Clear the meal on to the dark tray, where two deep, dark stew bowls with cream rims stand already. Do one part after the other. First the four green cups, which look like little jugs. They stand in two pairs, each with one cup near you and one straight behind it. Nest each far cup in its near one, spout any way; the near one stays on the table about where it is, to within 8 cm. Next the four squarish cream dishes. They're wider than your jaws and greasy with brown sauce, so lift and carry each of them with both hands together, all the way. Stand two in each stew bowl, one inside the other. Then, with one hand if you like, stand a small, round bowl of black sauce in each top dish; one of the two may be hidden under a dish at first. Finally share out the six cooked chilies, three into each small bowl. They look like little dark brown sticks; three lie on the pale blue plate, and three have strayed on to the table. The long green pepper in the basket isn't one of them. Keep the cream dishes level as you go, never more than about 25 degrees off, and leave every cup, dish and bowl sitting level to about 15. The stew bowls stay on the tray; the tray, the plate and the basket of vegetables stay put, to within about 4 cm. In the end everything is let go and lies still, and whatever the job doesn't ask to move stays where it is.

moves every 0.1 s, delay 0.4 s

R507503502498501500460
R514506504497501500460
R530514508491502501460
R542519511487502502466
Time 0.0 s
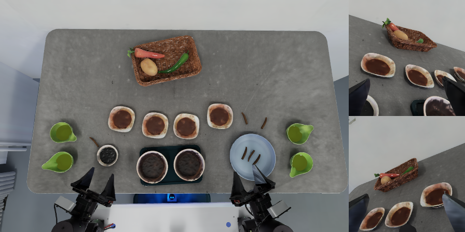C580 R564661240470508595584549522088 L444674237532518593588459478088

R550521513482502503478
R551519514481502503491
R553520514478504503500
R554523514476506503500
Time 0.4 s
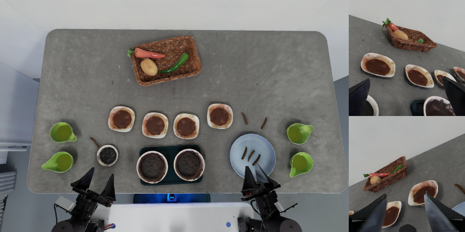C580 R574666243477517596585552512038 L444674237532518593588459478088

R554524513474506503500
R556526512473507503500
R557527511473508503500
R557528511473509503500
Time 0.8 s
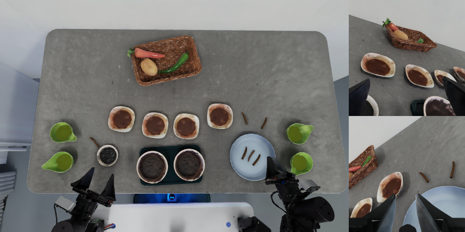C580 R595674249482542589582557490023 L444674237532518593588459478088

R558528511473508504500
R558529510474508504500
R555529508478507504500
R552529507481506504500
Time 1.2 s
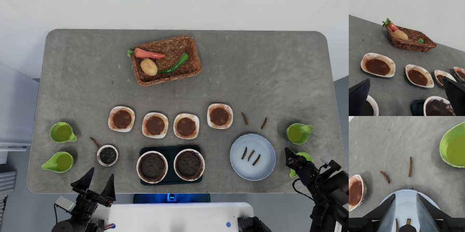C580 R616683256488569571577552463023 L444674237532518593588459478088

R536524504487503503500
R521520501492501502500
R507512499496500502500
R503507499
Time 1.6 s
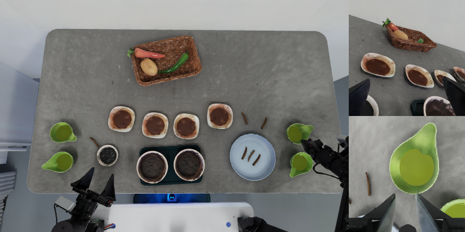C580 R635691261492585551571541443023 L444674237532518593588459478088

R501504499
R501503499
R500504498
R500504498
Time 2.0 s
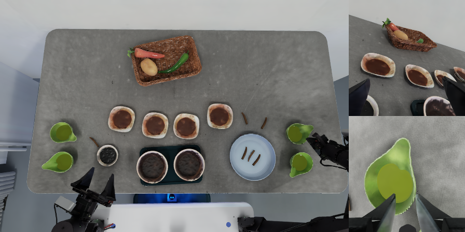C580 R646698263491591541569536436023 L444674237532518593588459478088

R500503499
R500502499
hold
hold
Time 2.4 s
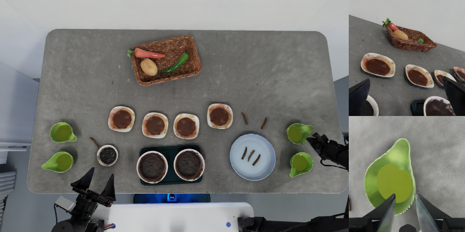C580 R646698263491591541568535436023 L444674237532518593588459478088

R501512500
R501523500
R500522501
R500514503
R500505504
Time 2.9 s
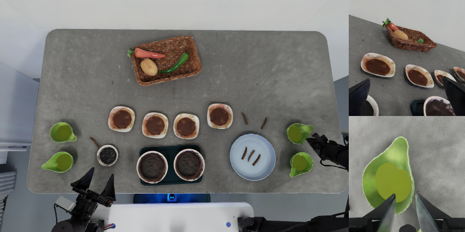C580 R646699263491591541568535436023 L444674237532518593588459478088

R499503502
R499501501501500500477
R500501500501500500477
R499500500500500500489
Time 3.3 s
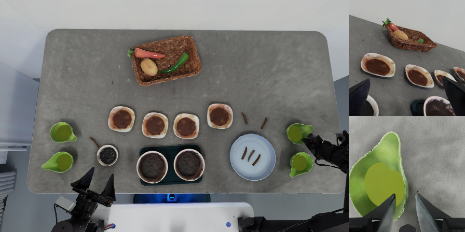C580 R646705263491591540569535436023 L444674237532518593588459478088

hold
hold
hold
R500493498
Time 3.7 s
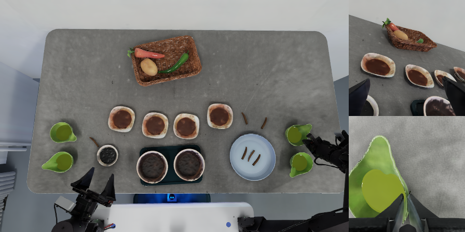C580 R646706263491591541569535437005 L444674237532518593588459478088

R500485496
R501470487
R503459479
R502458468
R500463463
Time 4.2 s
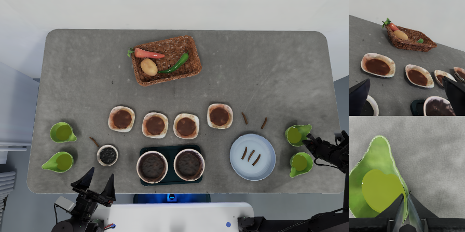C580 R646705263490591540568535436005 L444674237532518593588459478088

R498478456
R499490453
R498512460
R499528471
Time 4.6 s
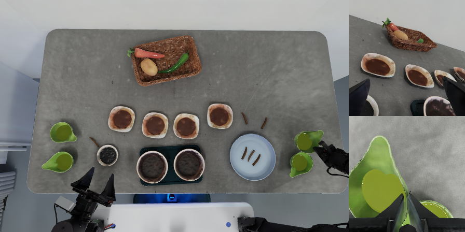C580 R647692253492591540568534435005 L444674237532518593588459478088

R500528487503498500496
R502520497503498498496
R502510504504498498496
R501506504503499499496
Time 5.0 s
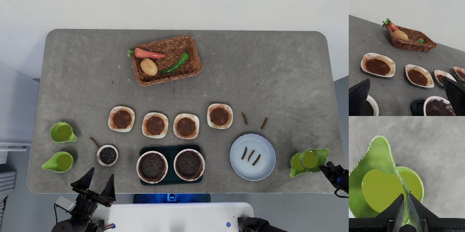C580 R648692236491592539567534434005 L444674237532518593588459478088

R501503504
R500501503
R500500503
R500499503
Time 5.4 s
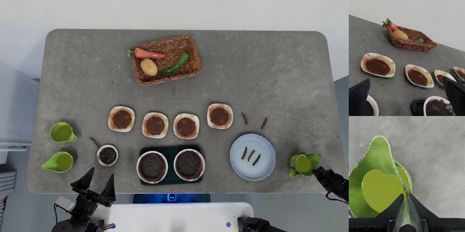C580 R648700233491592539569534436005 L444674237532518593588459478088

R500499503
R500499503
R499499503
R500499502
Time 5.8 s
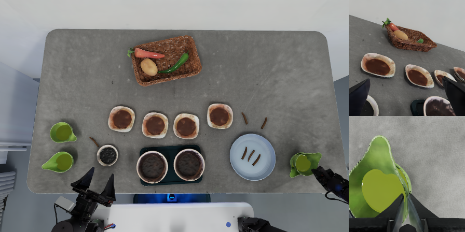C580 R648700234492591540569534436005 L444674237532518593588459478088

hold
hold
hold
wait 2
R500499500500500500514 L494502503498499499460
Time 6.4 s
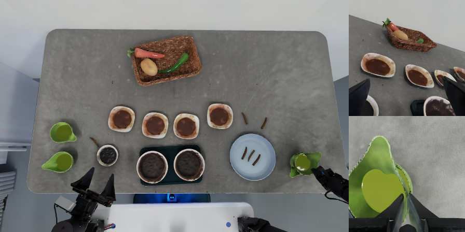C580 R648700234491591540569535436005 L444674237532518593588459478088

R500498500500500500508 L487504506496497498460
R501493498500500500505 L476508512490493495460
R502489495 L467509517486490492467
R504480492499500500510 L461510519481486489479
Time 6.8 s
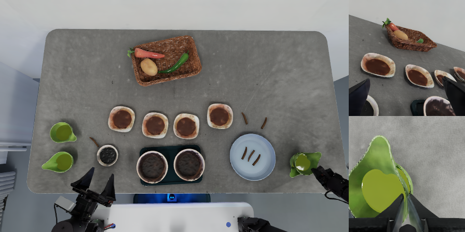C580 R648700234491591541569535437006 L443674237531519593589459479081

R504474490499500501510 L461509519479485487491
R505468485499500501517 L462510519477483487500
R505466480499500501512 L463513518476482486500
R503474482499499501519 L463514516475481486500
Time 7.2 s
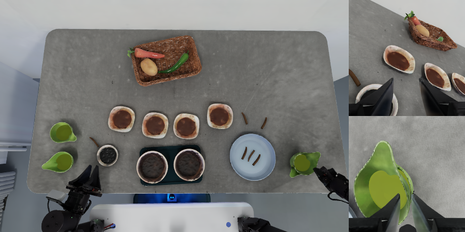C580 R649697234491590542569536437014 L432679241520533592586450499027

R500483487498499502514 L462514515474480486500
R498494494498499502508 L462515515473480487500
R498499497 L462516514473480487500
R498502498 L461517514473480486500
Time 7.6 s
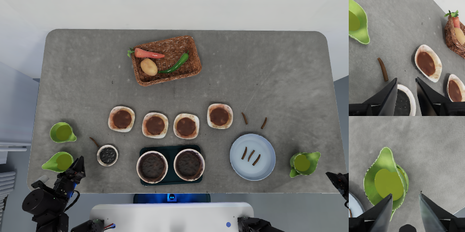C580 R653685229493590542569536437034 L417685247509557582572440534022

R499501498 L459518514473480486500
R499501498 L459520514475481488500
R499502498 L460521513477483489500
R499501498 L472519508484489492500
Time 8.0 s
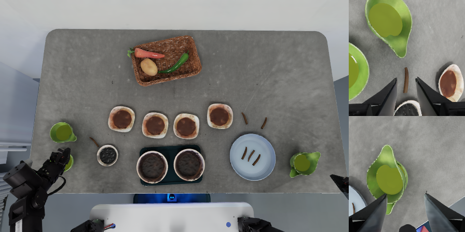C580 R654682227491590542569536437044 L404689252504577564553444564022

R499501498 L483517503491494495500
R499501498 L494510499495497498500
L497504499497499499500
L499501499
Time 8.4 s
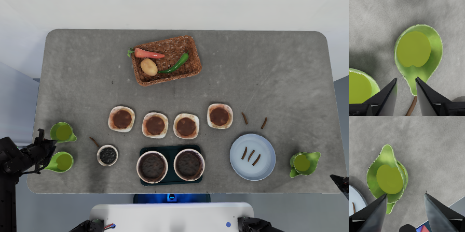C580 R653682227491590542569536437044 L387696259506592538525462589022

L500502498
L500503498
L500503498
L500502498
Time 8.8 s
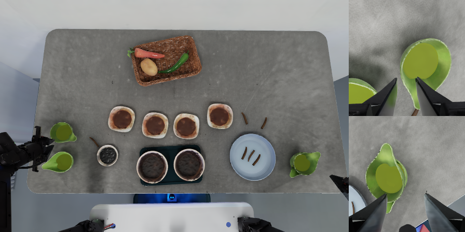C580 R653682227491591541569536437044 L384699260508594534520466592022

hold
hold
hold
hold
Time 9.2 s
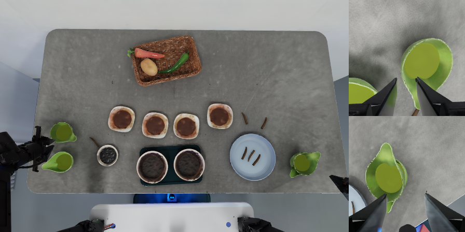C580 R653682227491591541569536437044 L384700259508594532520466592022

hold
L499512502501503500500
L499525503501505500500
L500525504501504500500
L501515505
L501505505
L502502503
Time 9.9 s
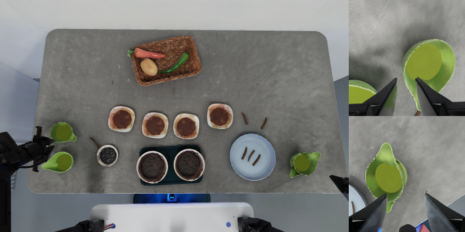C580 R653682227491591541569536437044 L384702259509594532522467592022

L502501501501501499478
L502500501501501499478
L502501501500501499490
L502501500500500499495
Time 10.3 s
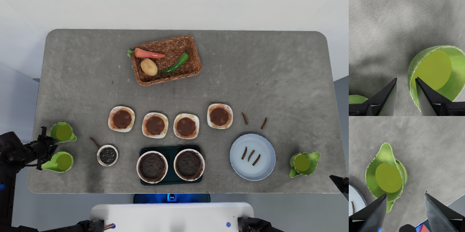C580 R653682227491591541569536437044 L383707260509594532524467591022

L502501500500500499495
L502501500500500499495
hold
hold
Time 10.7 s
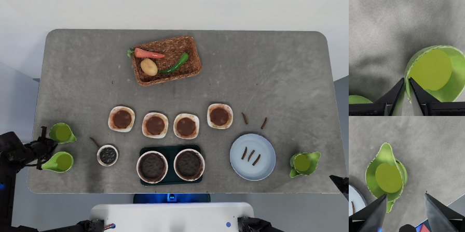C580 R653682227491591541569536437044 L383707260509594532525467591006

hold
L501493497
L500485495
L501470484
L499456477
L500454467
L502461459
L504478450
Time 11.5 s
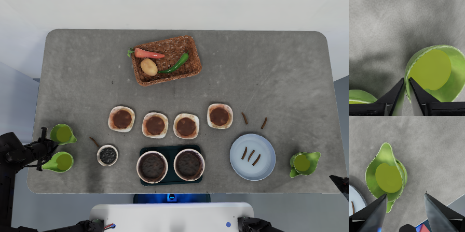C580 R653682227491591541569536437044 L384706258511595531524467592006

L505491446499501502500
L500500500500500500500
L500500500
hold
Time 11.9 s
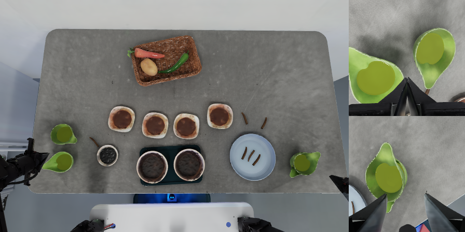C580 R653682227491591541569536437044 L385691246510594533523465591000

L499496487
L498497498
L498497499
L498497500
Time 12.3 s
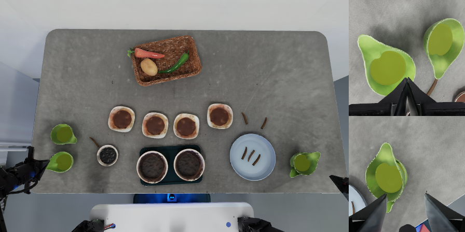C580 R653682227491591541569536437044 L387691240512594533523465591000

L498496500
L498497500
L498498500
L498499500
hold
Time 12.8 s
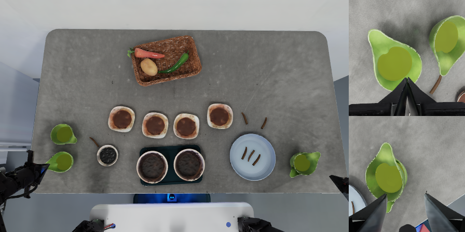C580 R653682227491591541569536437044 L387691238512594533522465591000

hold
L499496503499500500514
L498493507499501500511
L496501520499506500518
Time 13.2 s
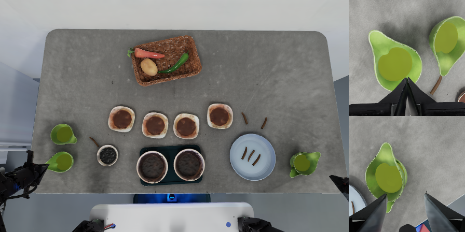C580 R653682227491591541569536437044 L386690238511594533523465591000

L495512531499510500510
L493521541499515501507
L491523545500518502500
L493522533500513502500
L496519518500507501500
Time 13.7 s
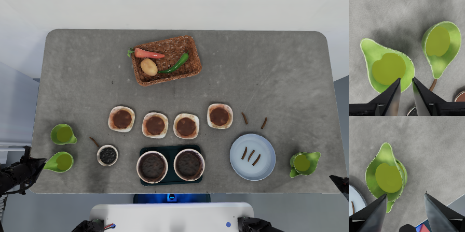C580 R653682227491591541569536437044 L385689244511594532527466590017

L498510507
L499505503
L501502501
L501503501
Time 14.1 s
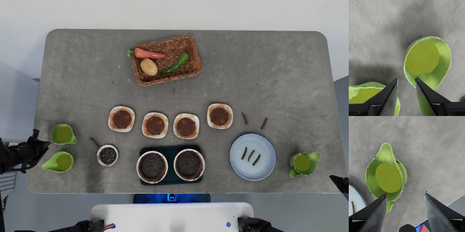C580 R653682227491591541569536437044 L381697257515594529544467584021

L501503500
L500503500
L500503500
L501502500
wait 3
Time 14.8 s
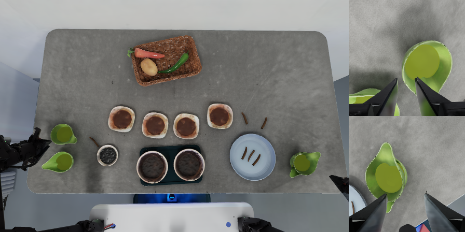C580 R653682227491591541569536437044 L381698259515594529545467583021

L502515501
L504529503500501498500
L503527504
L502515505
L501504504
L501502502
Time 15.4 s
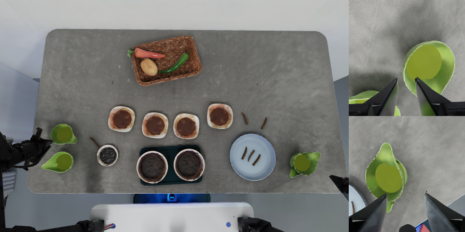C580 R653682227491591541569536437044 L382702259516594529545467583021

L501500500500499499479
L501500500500499499479
L501500500500499499490
L501500500500500499495
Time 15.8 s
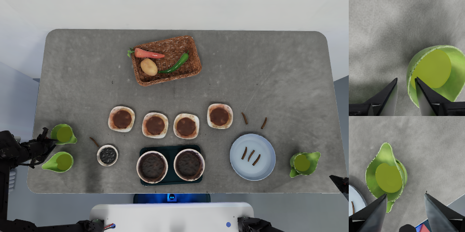C580 R653682227491591541569536437044 L382708260517594529546467583021

L501500500500500500495
L501500500500500500495
L501492497
L500485495
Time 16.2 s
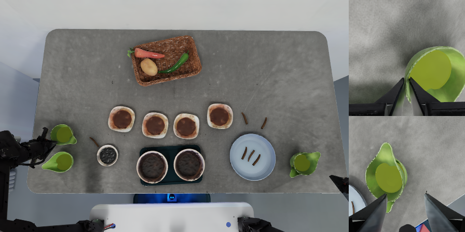C580 R653682227491591541569536437044 L382708260517594529545467583006

L502470485500495500495
L502458478501492501495
L504457467501488501495
L506464460499486500495
L507480453498485500495
L507491450499485500495
L506512457500487500495
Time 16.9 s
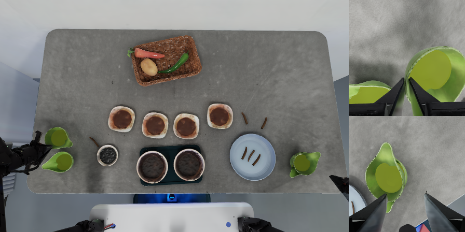C580 R653682227491591541569536437044 L383697254514594531540466585006

L504527467500488501495
L500528484501493501495
L496520495502496502495
L495510502503498503495
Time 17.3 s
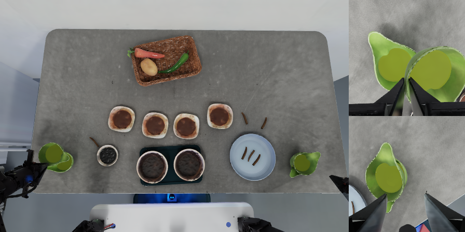C580 R653682227491591541569536437044 L387691236509594532523467592006

L497506502502499502495
L497502503
L498500502
L498499502
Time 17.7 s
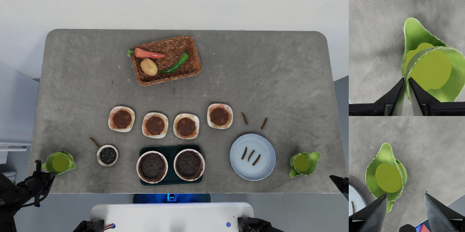C580 R653682227491591541569536437044 L389700229507595531515468594006

hold
hold
hold
L499498501500500501514
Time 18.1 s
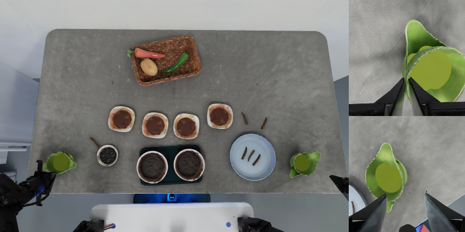C580 R653682227491591541569536437044 L388702229506594532514467593006

L499498501500500501508
L499493498500500501505
L498487496
L508481497500501500506
L519478500500503499506
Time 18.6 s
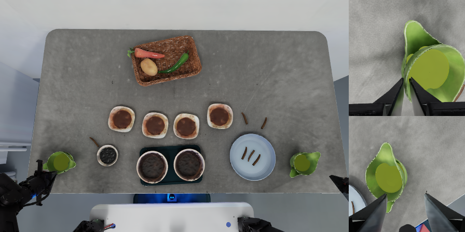C580 R653682227491591541569536437044 L388702230506594532514467593011

R497501503500500500476 L541480509501506499500
R494501506501499500476 L556483516502508498500
R485503514501497501485 L565490518502510498500
R479504521501496501500 L565495517501511498500
